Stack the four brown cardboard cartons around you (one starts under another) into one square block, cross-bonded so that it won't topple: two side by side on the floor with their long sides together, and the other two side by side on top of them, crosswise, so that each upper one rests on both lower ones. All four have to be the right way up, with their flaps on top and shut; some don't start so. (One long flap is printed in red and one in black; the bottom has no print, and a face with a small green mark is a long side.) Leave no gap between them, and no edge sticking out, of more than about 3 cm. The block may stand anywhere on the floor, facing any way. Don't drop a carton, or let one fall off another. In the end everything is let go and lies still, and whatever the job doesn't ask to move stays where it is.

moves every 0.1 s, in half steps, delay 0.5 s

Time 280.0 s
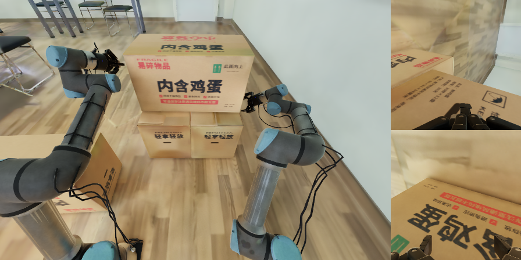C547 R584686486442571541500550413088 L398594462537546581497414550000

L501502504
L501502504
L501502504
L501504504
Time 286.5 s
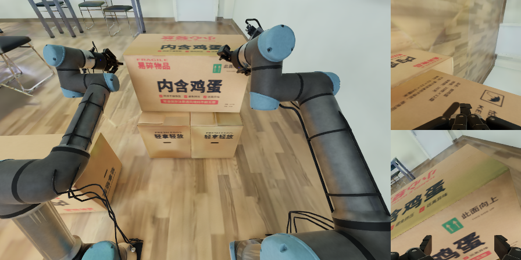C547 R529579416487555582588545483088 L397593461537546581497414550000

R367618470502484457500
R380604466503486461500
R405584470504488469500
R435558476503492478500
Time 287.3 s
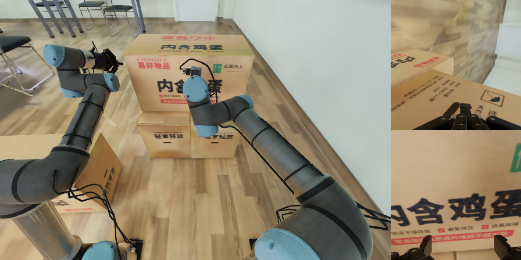C547 R494611415499558582600506497088 L397593461537546581497414550000

R496508499
R498506501
hold
hold
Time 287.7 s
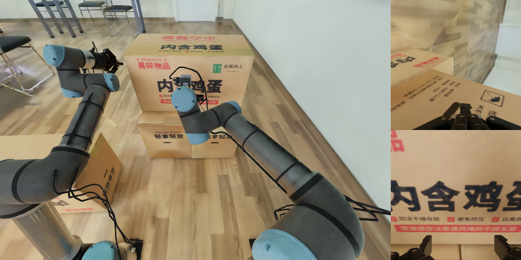C547 R490615413501557582600501499088 L397593461537546581497414550000

hold
hold
hold
hold
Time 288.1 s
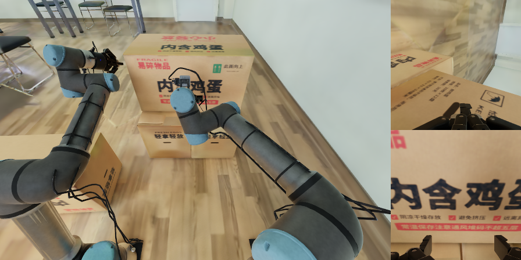C547 R489616413501557582600500499088 L397593461537546581497414550000

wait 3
R500504511
R500510519
R500516530
R499520539
R499522540
R498522543
R499522545
R499522545
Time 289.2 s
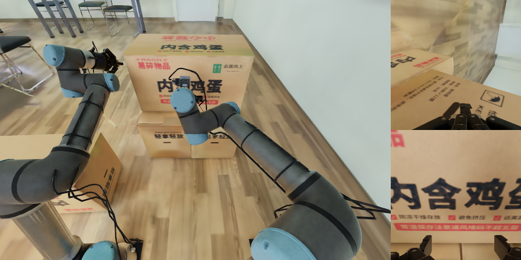C547 R489617415501558582600500499088 L397593461537546581497414550000

R499520547
R499518547
R499516547
R500514549
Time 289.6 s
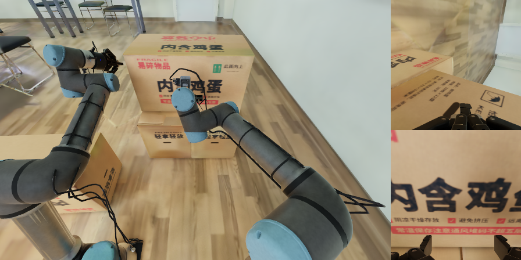C547 R489619419501558582600500499088 L397593461537546581497414550000

R500512549
R500512549
R498512549
R498512549
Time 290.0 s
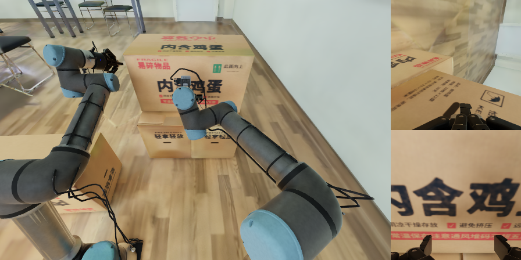C547 R489622425501558582600500499088 L397593461537546581497414550000

R500508549
R501506551
R503504550
R503502550
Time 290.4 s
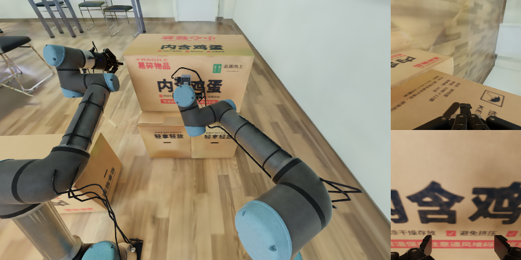C547 R489623431501558582600500499088 L397593461537546581497414550000

R503502550
R503502550
R503502552
R502502548
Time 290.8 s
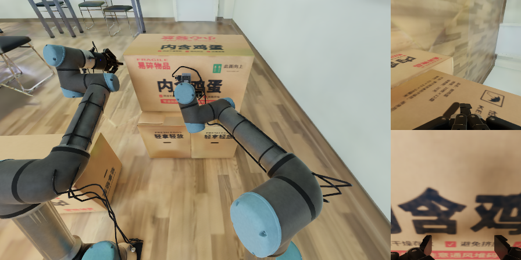C547 R489624436501558582600500499088 L397593461537546581497414550000

R502502548
R502502548
R503502550
R503502550
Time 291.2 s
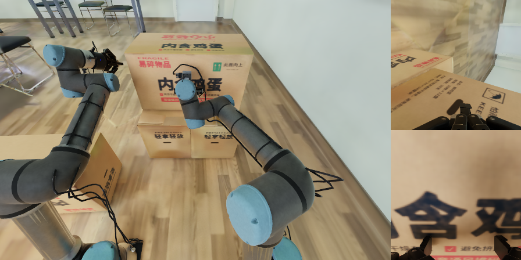C547 R490624442501557582600501499088 L397593461537546581497414550000

R505502549
R505500549
R503502550499498498500
R504502547
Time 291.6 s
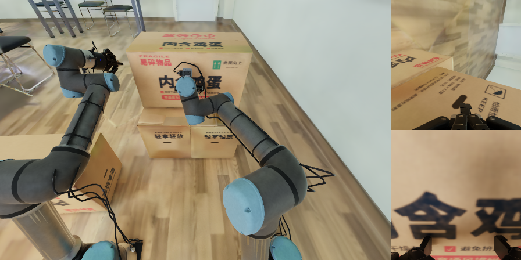C547 R490624448501557582600501499088 L397593461537546581497414550000

R502502548
R502502548
R503502550
R503502550
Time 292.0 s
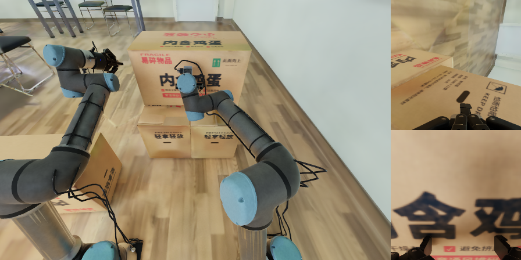C547 R490624454501557582600501499088 L397593461537546581497414550000

R503502550
R503502550
R503502552
R504502547
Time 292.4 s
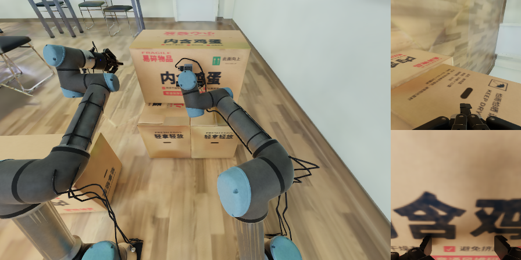C547 R491624460500558582600500500088 L397593461537546581497414550000

R504502547
R504502547
R502502548
R503502550500498500500
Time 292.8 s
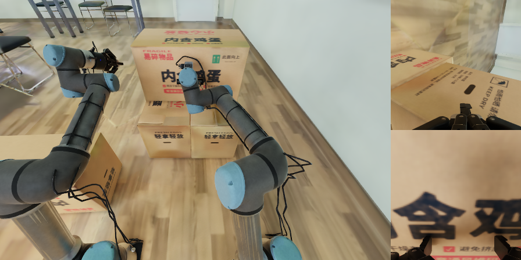C547 R491624465500557582600500500088 L397593461537546581497414550000

R503502550
R503504552
R503504552
R502504548
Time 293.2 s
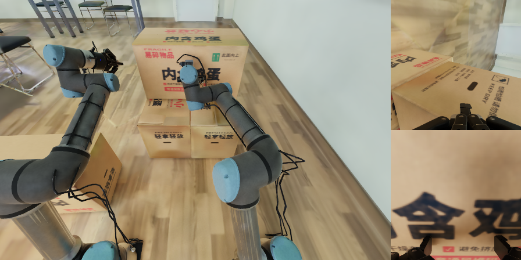C547 R492624471500558582600500500088 L397593461537546581497414550000

R502504542
R502502535
R500502525
R502502516
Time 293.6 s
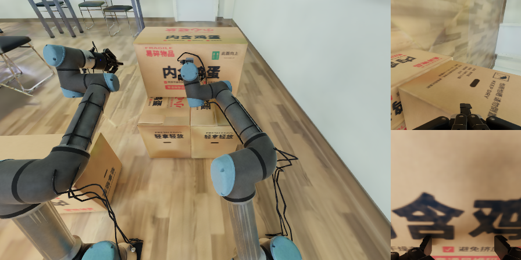C547 R492624477500557582600500500088 L397593461537546581497414550000

R501502502
R499502492
R499474466500500500460
R500442445500500500460
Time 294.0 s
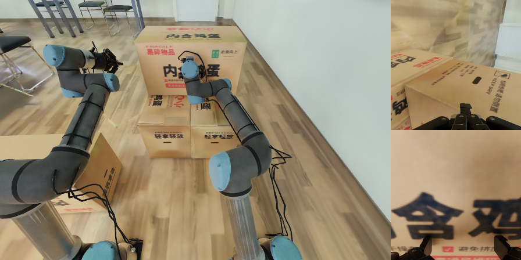C547 R492624482500557582600500501088 L397593461537546581497414550000

R500408428500500500460
R499388420
R499376418500500500460
R499368418500500500460
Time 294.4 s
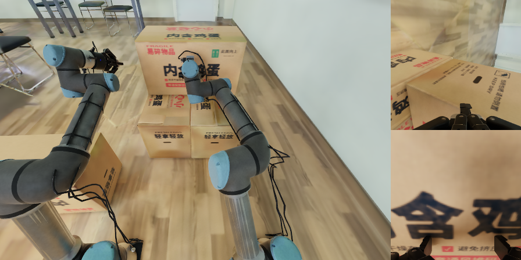C547 R492625482500558582600500501088 L397593461537546581497414550000

R499394437502500499460
R499424456502500499460
R500454475502500499460
R499476485500500500470
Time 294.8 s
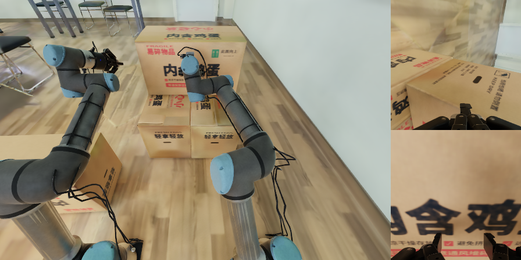C547 R492614474500558582600500501048 L397593461537546581497414550000

R499486492500500500485
R498492494500500500492
R499494496500500500495
R499496498
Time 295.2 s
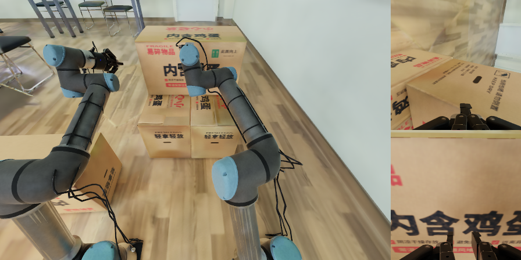C547 R492603467500558582600500501015 L397593461537546581497414550000

hold
hold
hold
hold
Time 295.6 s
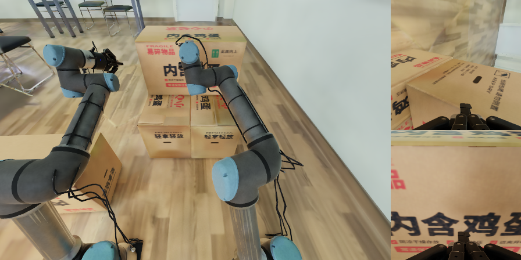C547 R492601466500558582600500501000 L397593461537546581497414550000

hold
L477506502499498503500
L413520507495492510500
L314544508490482520500
L196572498482470534500
L229566495483474529500
L291550490487480524500
L222568464480474528500
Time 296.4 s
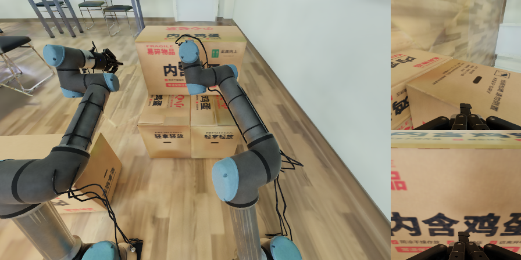C547 R492601466500558582600500501000 L396594461536546581498414550000

L285554467485480522500
L163584421473470531500
L228568430477478525500
L289554442481482519500
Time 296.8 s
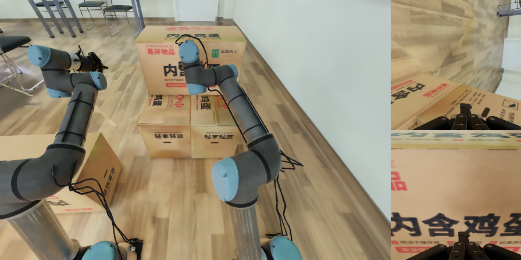C547 R492601466500557582600500501000 L366601462522555581502417556000

L204578385471478525500
L267562403477482519500
L312550417480486515500
L224576346469480519500
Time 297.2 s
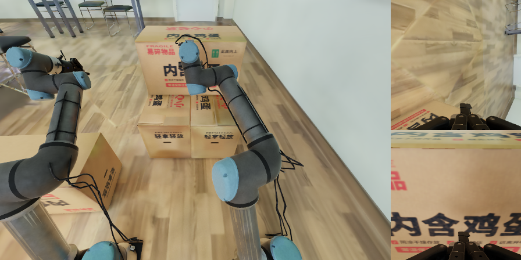C547 R492601466500558582600500501000 L334609457508563577505422563000

L282562373474484516500
L323550392479486512500
L246576313467482514500
L300562345472486512500
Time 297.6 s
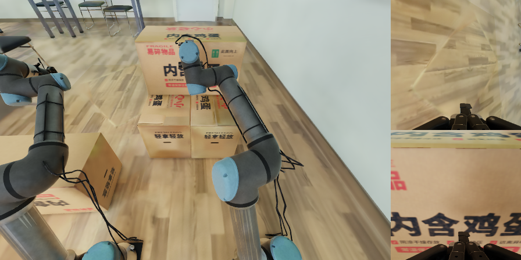C547 R492601466500558582600500501000 L305617446496570571506429570000

L339550372478490510500
L278572289467486509500
L328558329473488507500
L362546360479490505500
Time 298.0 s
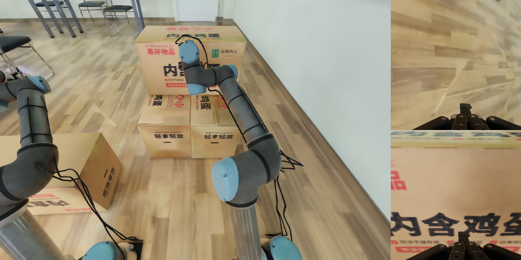C547 R492601466500558582600500501000 L280624432487577563505437578000

L318566282468488505500
L361552326475490502500
L319572241465488502500
L362556294473490501500
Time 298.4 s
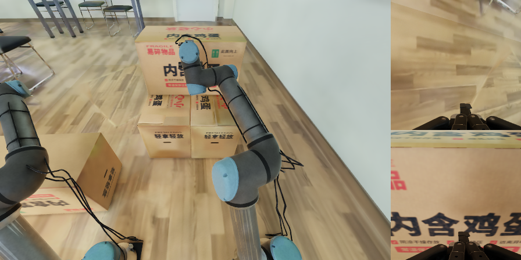C547 R492601466500558582600500501000 L255632411480583552503447585000

L351566249468490499500
L394548311476494498500
L398550300475494496500
L422540332482494496500
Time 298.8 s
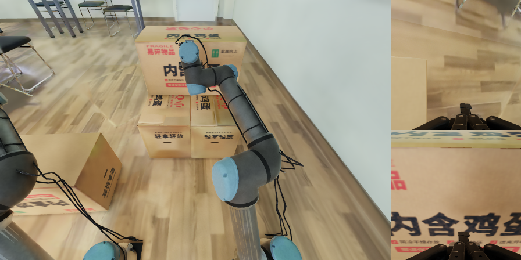C547 R492601466500558582600500501000 L236638389476588541500457590000

L444530377486496496500
L465520419491498499500
L482510455
L490506478
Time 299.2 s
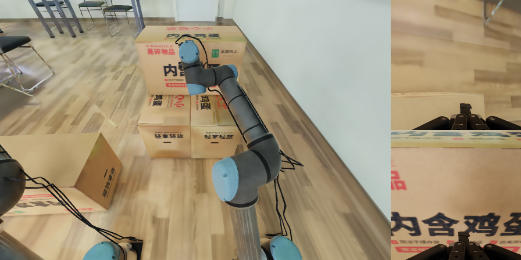C547 R492601466500558582600500501000 L220645362475592530496469595000

L497502491
L499502496
hold
hold
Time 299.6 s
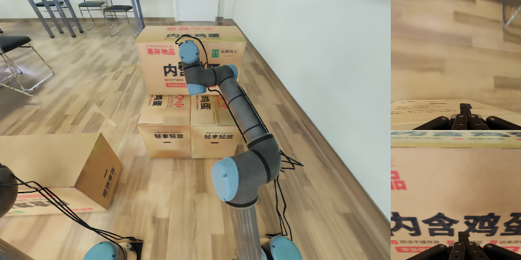C547 R492601466500558582600500501000 L213649348476594524495474596000

hold
hold
hold
R506504492499502503500 L499510504
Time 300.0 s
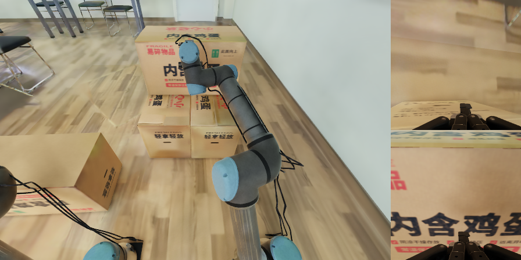C547 R492601466500558582600500501000 L213649347476594524495474597000

R512508485495504504500 L498522507
R517514477493506505500 L497532510
R524514472491508505500 L498538511
R527518469489510506500 L498540513
R523514475491508505500 L500532511
R522514473491510505500 L502532512
R524514472491510505500 L506532511
R528516471491510505500 L508536512
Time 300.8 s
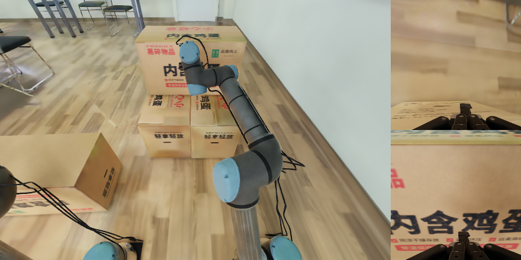C547 R494602464500559581600501499000 L212653347476594524495475597000

R529518469491510505500 L513540512
R529518469491510505500 L513538512
R529518469489510506500 L523528511
R529518469489510506500 L531518510
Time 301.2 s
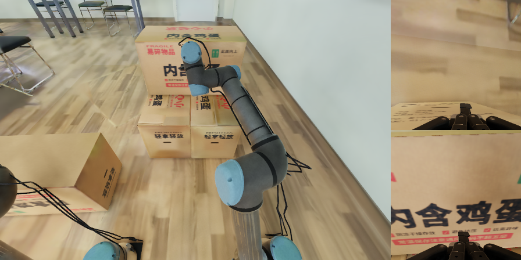C547 R496604461502562578600503495000 L212657349476594524495475597000

R530518470489510506500 L541508507
R530518470489510506500 L547502507
R529518469489510506500 L551500506
R529518469489510506500 L551498506
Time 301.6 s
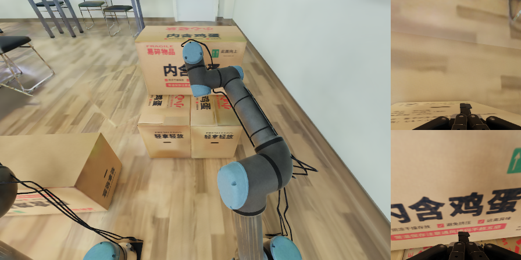C547 R499606458503565576599505491000 L213662350476594524495475597000

R531518468489510506500 L553498505
R528518471491508505500 L548498504
R528518471492508507500 L549498506
R528518471492508507500 L549498506
